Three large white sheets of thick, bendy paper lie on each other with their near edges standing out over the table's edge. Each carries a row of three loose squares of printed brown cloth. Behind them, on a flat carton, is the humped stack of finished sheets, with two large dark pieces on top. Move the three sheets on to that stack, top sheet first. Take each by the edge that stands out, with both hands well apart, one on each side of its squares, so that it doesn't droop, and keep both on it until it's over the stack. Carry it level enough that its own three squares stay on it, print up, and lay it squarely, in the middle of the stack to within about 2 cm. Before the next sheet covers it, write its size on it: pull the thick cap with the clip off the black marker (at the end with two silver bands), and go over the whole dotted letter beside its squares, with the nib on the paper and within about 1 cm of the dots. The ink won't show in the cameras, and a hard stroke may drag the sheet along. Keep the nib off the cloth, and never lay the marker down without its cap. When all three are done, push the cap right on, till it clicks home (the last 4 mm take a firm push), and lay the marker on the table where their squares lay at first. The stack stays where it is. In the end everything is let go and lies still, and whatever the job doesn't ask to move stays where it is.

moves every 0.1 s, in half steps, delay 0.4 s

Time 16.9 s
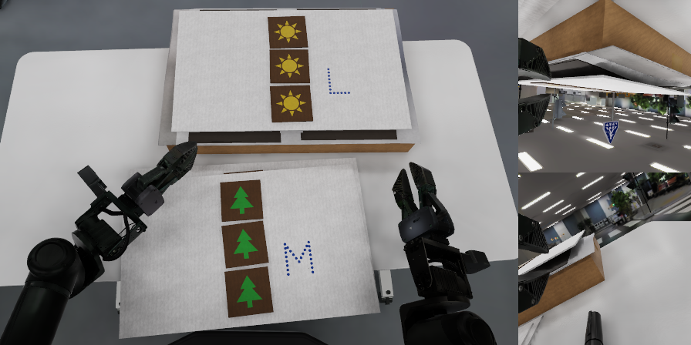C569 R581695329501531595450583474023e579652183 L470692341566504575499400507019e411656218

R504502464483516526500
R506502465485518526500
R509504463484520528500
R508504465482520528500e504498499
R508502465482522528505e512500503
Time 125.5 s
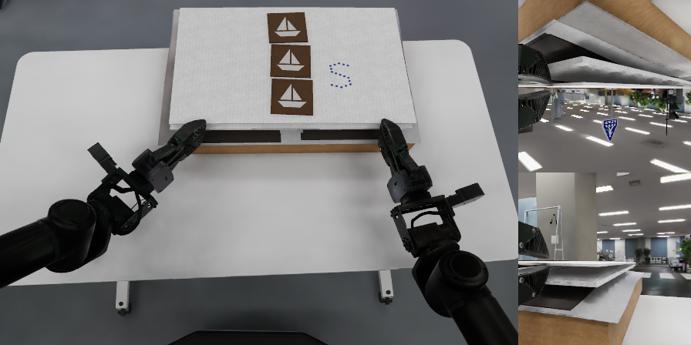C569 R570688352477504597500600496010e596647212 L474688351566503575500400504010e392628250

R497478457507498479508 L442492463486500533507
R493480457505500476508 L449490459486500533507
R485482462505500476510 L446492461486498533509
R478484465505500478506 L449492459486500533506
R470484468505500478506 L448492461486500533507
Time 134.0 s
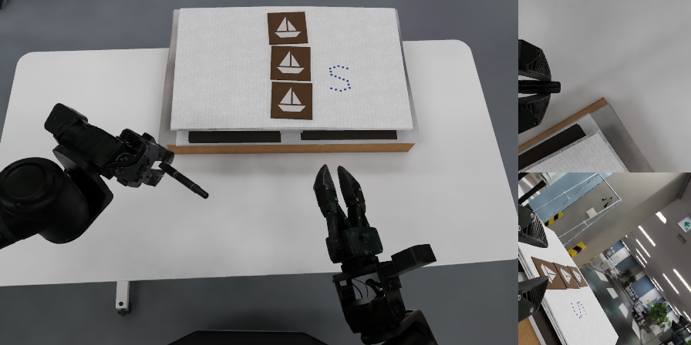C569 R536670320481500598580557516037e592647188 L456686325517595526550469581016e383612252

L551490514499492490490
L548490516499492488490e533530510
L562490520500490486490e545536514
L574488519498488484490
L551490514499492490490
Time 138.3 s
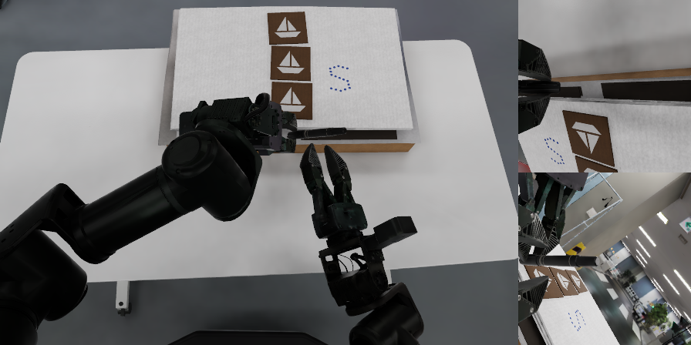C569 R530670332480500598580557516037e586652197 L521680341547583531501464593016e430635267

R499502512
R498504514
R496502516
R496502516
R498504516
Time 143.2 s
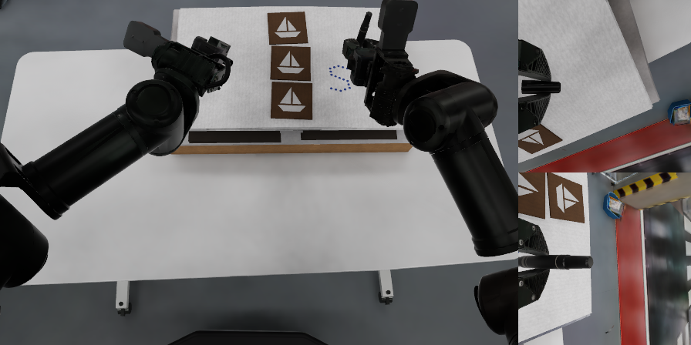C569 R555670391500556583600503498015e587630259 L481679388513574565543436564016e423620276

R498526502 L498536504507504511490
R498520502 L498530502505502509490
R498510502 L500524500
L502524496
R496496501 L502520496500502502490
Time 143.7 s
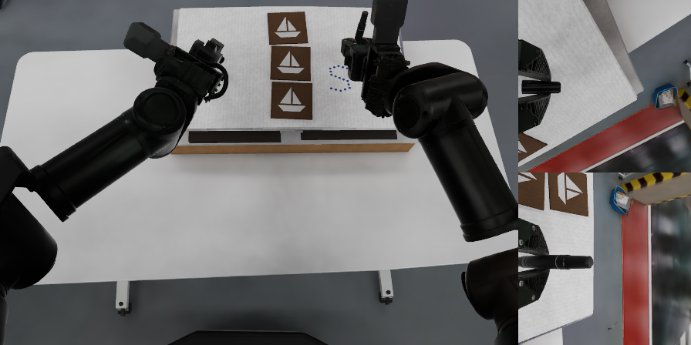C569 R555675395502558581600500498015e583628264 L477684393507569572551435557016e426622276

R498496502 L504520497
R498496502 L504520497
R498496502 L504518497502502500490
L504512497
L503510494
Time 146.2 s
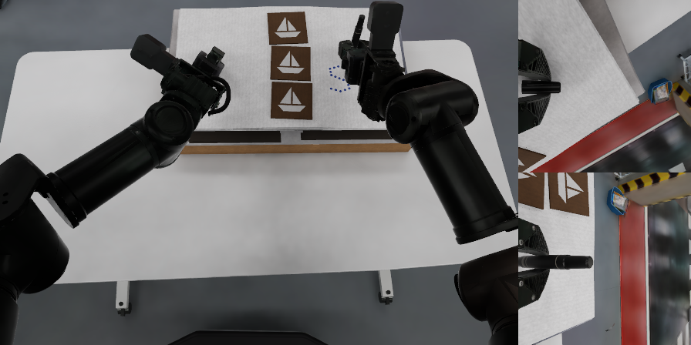C569 R555678396501556583600501498015e581629264 L477690394506566575554435553016e429624275

R502506498 L501508494
R502504498 L501508494
R500504498 L503508494
L503508494
R502504496 L503508494
R505506493496500500490 L501508494
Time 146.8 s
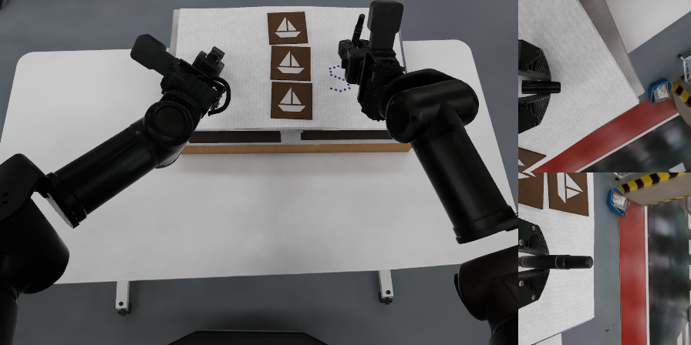C569 R555678396501556583600501498015e581629264 L477690394506566575554435553016e429624275

R505506495 L501508494
R504504497 L503508494
R504504497 L503508494
R504504499 L503508494
R504504499 L501508494
R504504499 L501508494
R504504499 L503508494
R504504499 L503508494
R504504499 L503508494
R504504499 L501508494
R492502501 L501508494
R481502504 L503508494
R473500507 L503508494
R465500508 L503508494
R460500501 L501508494
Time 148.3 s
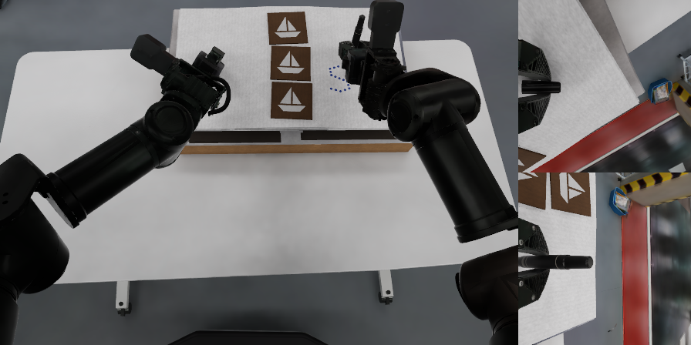C569 R555679396501557582600501498015e581629264 L477690394506566575554435553016e429624275

R460500495 L501508494
R459500491 L503508494
R459500489 L503508494
R470502484 L503508494
R482502480 L501508494
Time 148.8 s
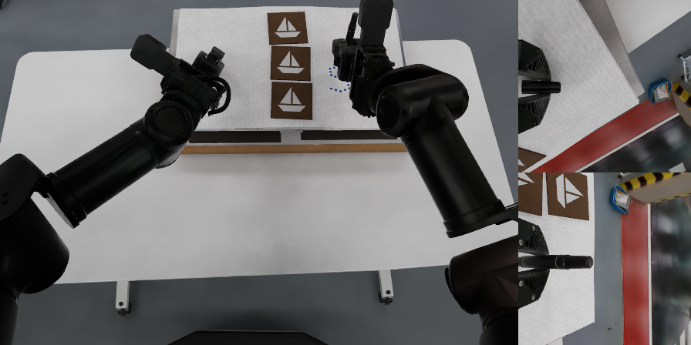C569 R551678397503558582600499497015e578629266 L477690394506566575554435553016e429624275

R493502477 L501508494
R497502477 L503508494
R509504479 L503508494
R520504482 L503508494
R530504486 L501508494
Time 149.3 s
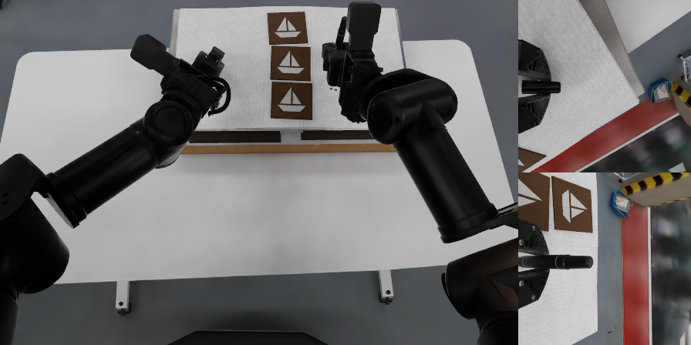C569 R546678394502557582600500498015e578631264 L477690394506566575554435553016e429624275

R530504486 L501508494
R530506484 L503508494
R530506484 L503508494
R520504482 L503508494
R509504477 L501508494
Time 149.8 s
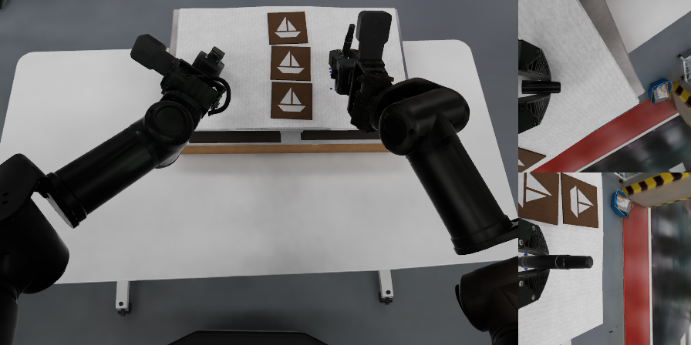C569 R550678390501557582600500498015e582632260 L477690394506566575554435553016e429624275

R501504474 L501508494
R501504476 L503508494
R488502480 L503508494
R476502485 L503508494
R467502488 L501508494
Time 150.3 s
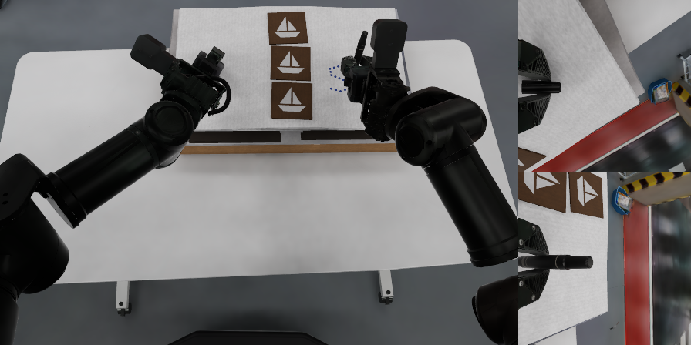C569 R555679385502557582600500498015e587633256 L477690394506566575554435553016e429624275

R461500487 L501508494
R456500495 L503508494e501492504
R453500502 L503508494e501492504
R455500507 L503508494
R457500507 L503508494
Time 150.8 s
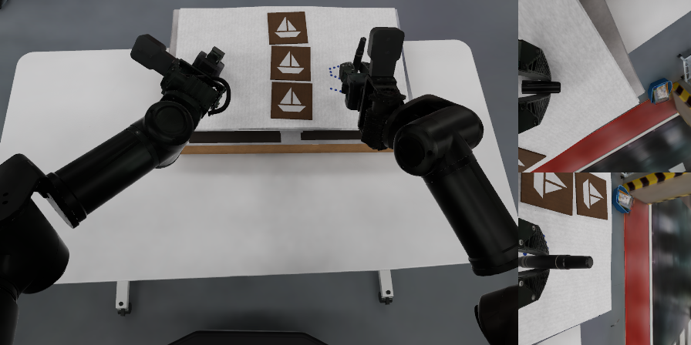C569 R554679382503557582600499497015e588635254 L477690394506566575554435553016e429624275

R469476502 L503490494
R480452500503498504490 L503472494
R489426495514498516490e513514475 L512446487489496489490
R497416488523500525490e526526453 L520424482481492477490
R499448462523500525490 L537434474483492476490
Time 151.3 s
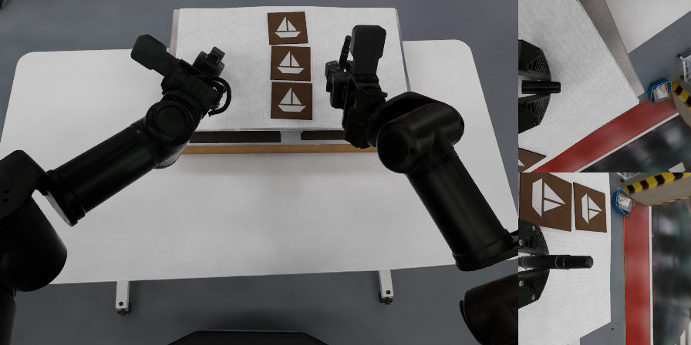C569 R547678383503557582600500497015e584635256 L477690394506566575554435553016e428623275

R497472443519500523490 L547462463487494478490
R493488441514500518490 L548486453488496480490
R495484443516500518490 L544490453488494480490e497524488
R495480443518500520490 L547492449484494480490
R497486443516500518490 L550492452486496480490
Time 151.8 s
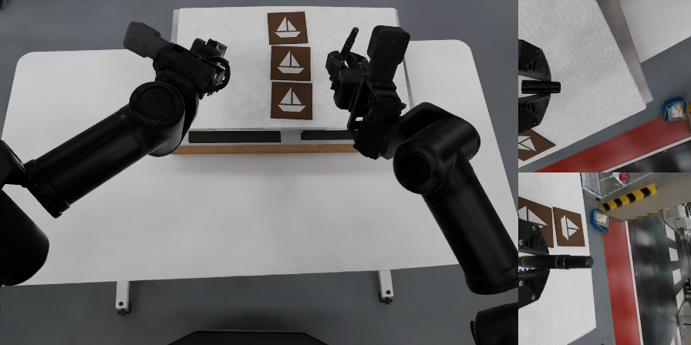C569 R544665377494547588599515499015e589640247 L482681387511575565543438565016e424620276

R495484441516500518490 L550490452486496482490
R495482439516500520490 L551492448484494480490
R497484441516500520490 L550490452486494480490
R497484441516500518490 L548492450486494482490
R497484439516500518490 L551492448486494480490
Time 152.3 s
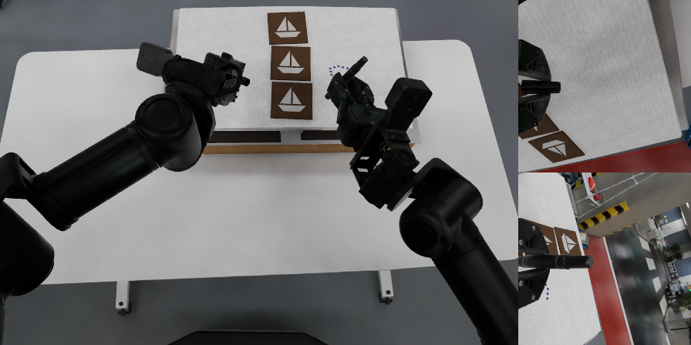C569 R543662363487533594595530503015e595645228 L493681373521581555530441575016e423625273

R497484443516500518490e489510426 L550490450486496480490
R497486443516500520490e482510429 L548492450486496482490
R497482445515500522490 L548490450486494482490
R496486449514502518490 L548492451486496482490
R498488468511502511490 L530492471492498487490
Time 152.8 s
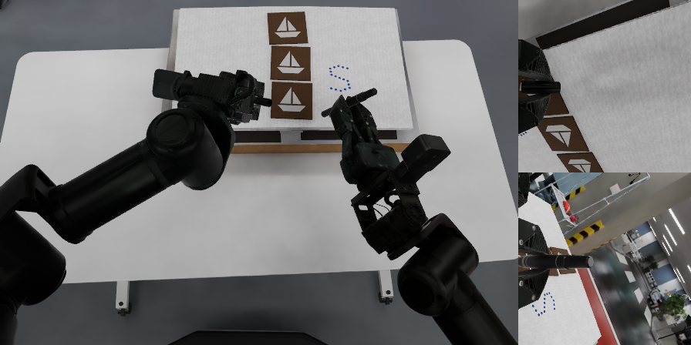C569 R542659348482517597589545508015e596647210 L505681359532584545517449584016e426629271

R492498485505500507490 L523492481493496489490
R491498495505500505490 L523492479493496491490
R490500497503500504490 L525492477495498491490
R490500499503502504490 L518492482495498491490
R492496499505502505490 L516492488497498494490
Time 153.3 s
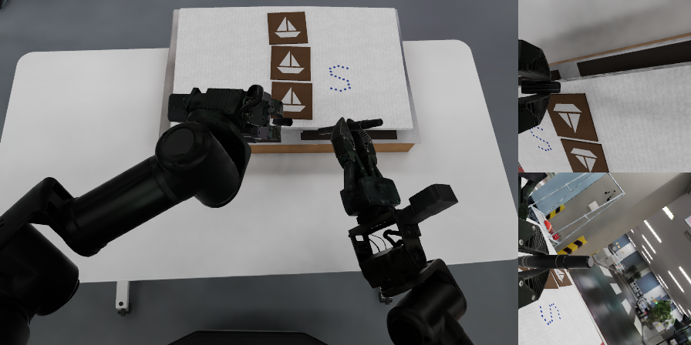C569 R541658337481505598583555514015e592649197 L514681348541584536508457590016e428633268

R494496499 L513492492497498494490
R496494500 L513492492497498494490
R496494500 L509492493
R496494500 L511490493499498496490
R496494501 L511492493
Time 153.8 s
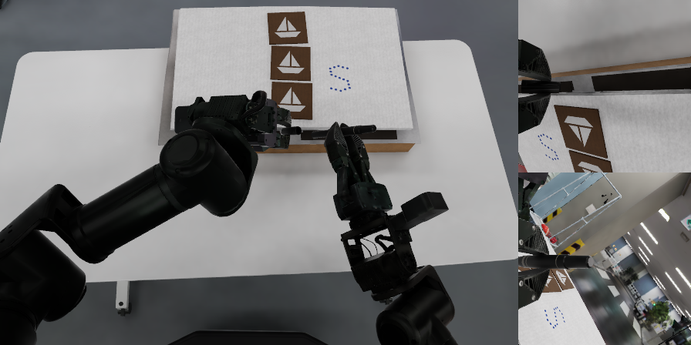C569 R538660336481502598581556515015e589650196 L519681343545583532504462592016e430636267

R498490502 L506492499
R500488502 L504492502
R502486502 L501492504
R502486502 L501492504
R502486502 L501494504
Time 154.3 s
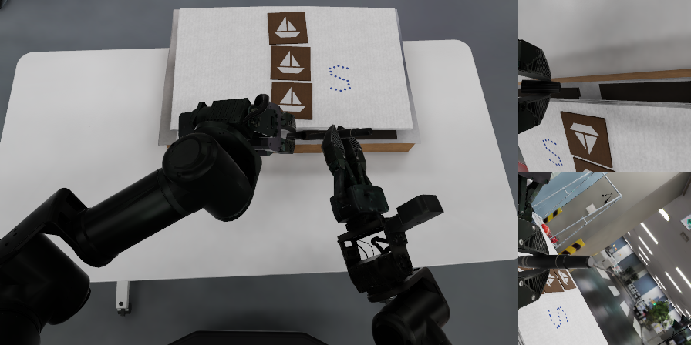C569 R537661336481503598581556514015e588651195 L521680341547583531502464593016e431637266

R500490502 L501494504
R500492502 L500494504
R500494500 L500494502
R500496500 L500496502
hold
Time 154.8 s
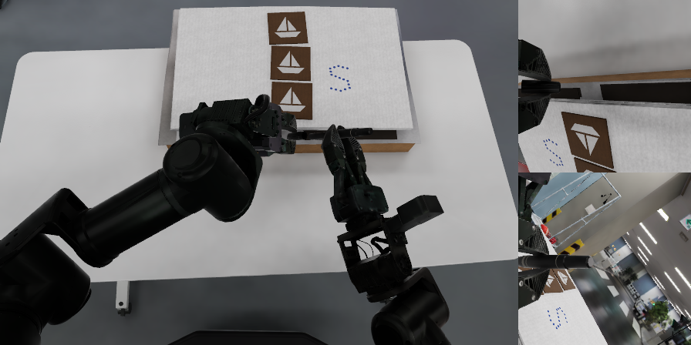C569 R537661336481502598581557515015e588651195 L521680340547583531501464593016e431637266

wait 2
R496502503
R489506507
R485512506
R487516506
R489518507
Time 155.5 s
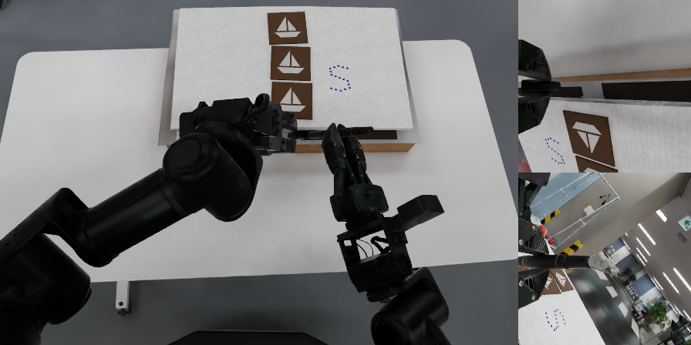C569 R537660336481501598581557515015e588651196 L521680341547582531501464593016e431637266

R489516507
R487518504
R489518505
R489518505
R489520505
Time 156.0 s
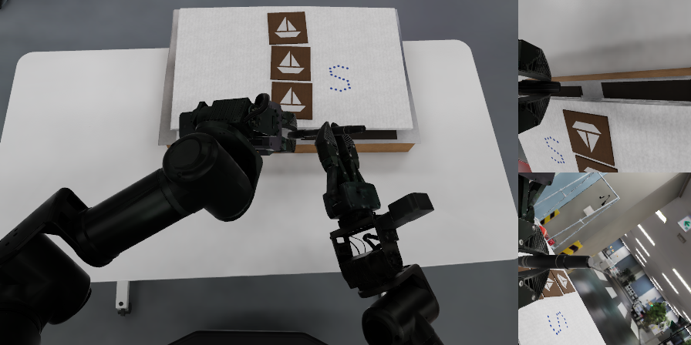C569 R534662338481501598581557515015e585653197 L521679341547582532501464593016e431637266

R487520506
R487520506
R489520505
R489520505
R487520504
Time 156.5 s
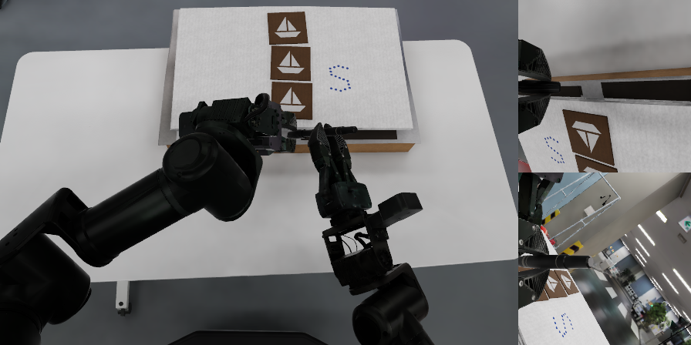C569 R532665339481500598581557515015e582655199 L521680341547582532501464593016e431637266

R487520506
R489520505
R489518505
R492518503
R490520503 L504500497
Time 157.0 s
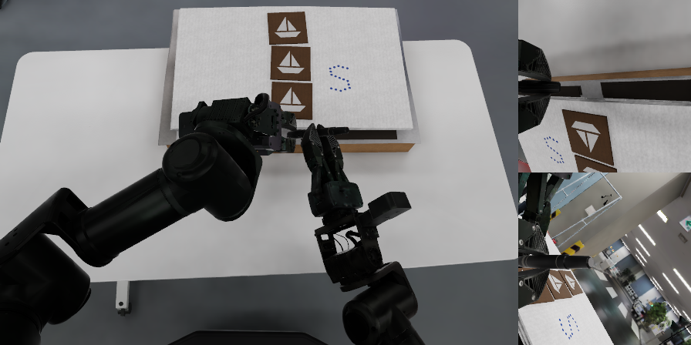C569 R529668340481500598581557515015e579656200 L521680341547582532501464593016e431637266

R490522503 L504498497
R490522503 L506498497
R492520499 L509498495
R494518497 L511496493
R496518498 L511494493
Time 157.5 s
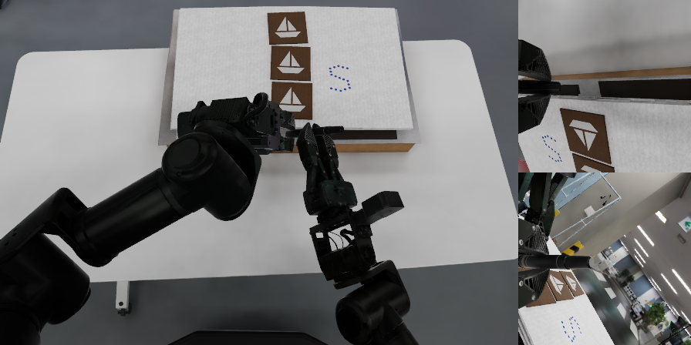C569 R527670342482499598581557516015e576657201 L520680342546582532500464593016e431637266

R496518498 L511494493
R496518498 L511494493
R496518498 L511494491
R496518498 L511494491
R496518498 L511494493
R505506493498498500518 L511496493
R513496490498498500518 L513496494
R516498468496500500516 L511496495
R514498449498500500507 L496502501
R516508433 L496502501
R525508428 L496502501
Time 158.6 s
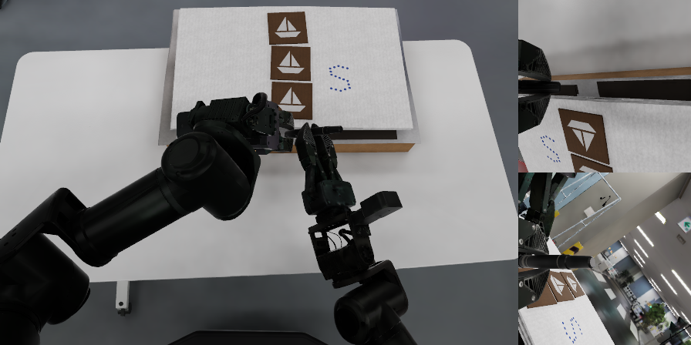C569 R527670341481499598580557516021e576657201 L521680341547582532501464593016e431637266

R529508431
R543508447498500498507
R559506461498500500507
R566504470498500500505 Le493492505
R569506478498500498508 L496504498502504502490e489490507
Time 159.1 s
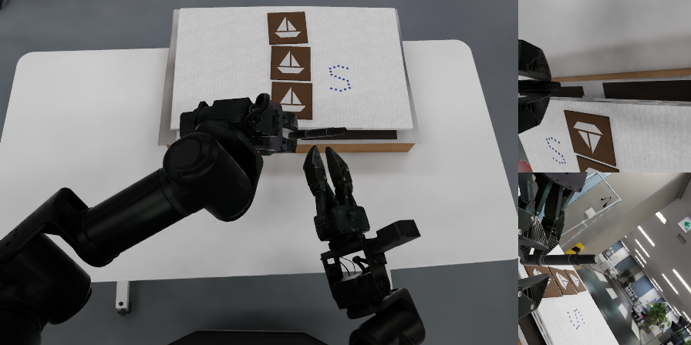C569 R532669328481500598580558516032e583652191 L522679341548582531501464593016e431637266

R572506485500500498506 L493502495503510506490
R574504487500500498505e528470481 L493506491503510508490
R574508487498502498508 L491508489505514511490
R576508487498502498507 L490510485506518515490
R572506487498500498505 L486512486506518517490
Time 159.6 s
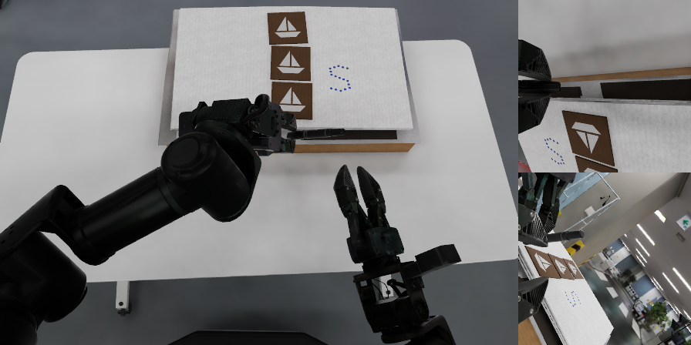C569 R547669320480500598580558516040e592644183 L521680340547583531503463593016e430635267

R574508487498500498508 L488510484506520515490
R576506487498500498506 L488512484508520515490
R576508487498500498505 L486512484508520515490
R574506487498500498508 L488512482506520515490
R576506487496502498507 L486512486506518517490
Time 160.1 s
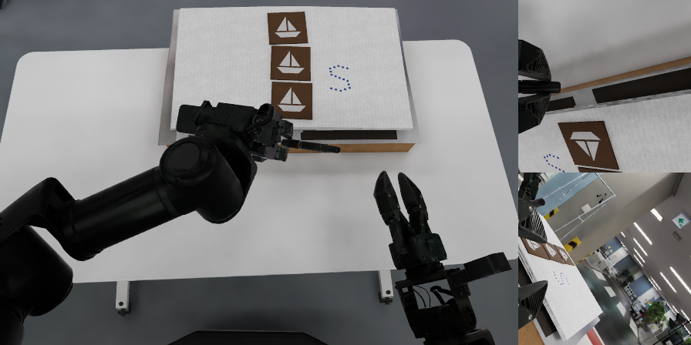C569 R564669317481499598580558516049e600636179 L518683337541587528521461590016e426632269

R574506487498502498505e513476490 L488510484506518517490
R543506491e503490490 L486512480508524519490
R519508496 L481516477509528521490
R502504498 L479520477509528523490
R502504498 L479520477509528523490
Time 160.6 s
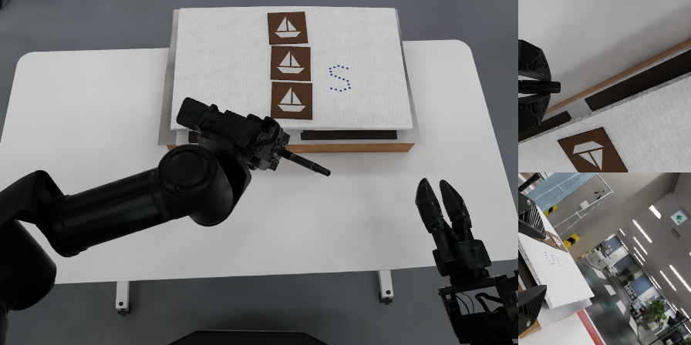C569 R583669314481499598580558516059e606629178 L514686333533590527541460582016e422629270

R500506498 L481518475509528523490
R500504500 L479518475509528523490
L481518475509530523490
L479518477509528523490
L479518477509528523490
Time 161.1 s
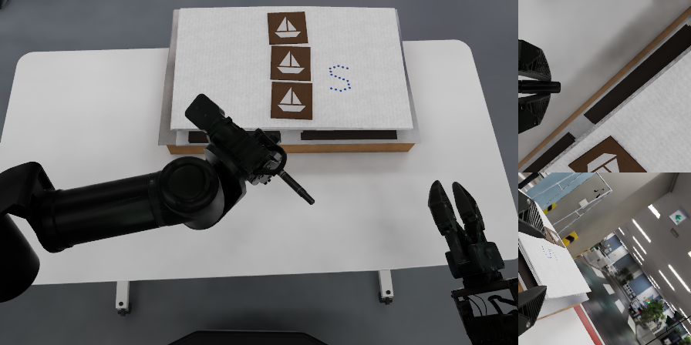C569 R586669314481500598580557516060e607628177 L509690328521593529567465565016e419624272

L481518475507528523490
L479518475507528523490e498468514
L481518475509528521490e500466516
L481518477509530523490
L481520475507530523490
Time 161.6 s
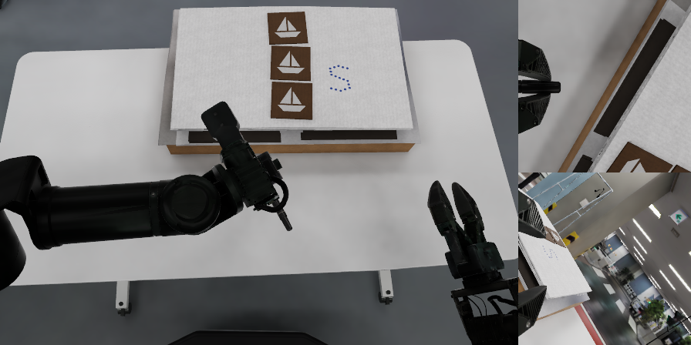C569 R586670314481500598580557516060e607628177 L504694322509594533588477542016e418620274

L481524475507526521490
L479532471508524519490
L480542469503514510490
L481546472e500502498
L485542478e500502498
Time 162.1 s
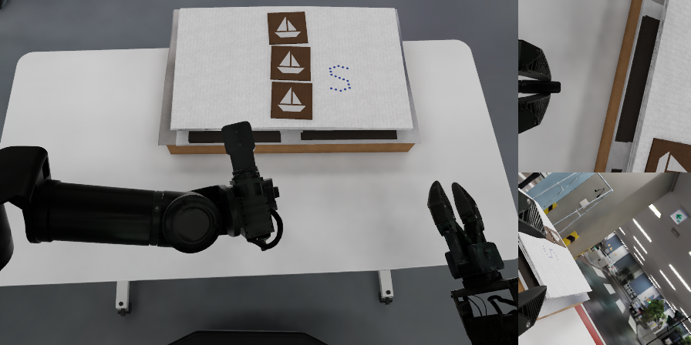C569 R586670314481500598580557516060e607628177 L498699317499592540598494518016e418614277

L486532482
L492524487
L495524489
L497522494
L499520496
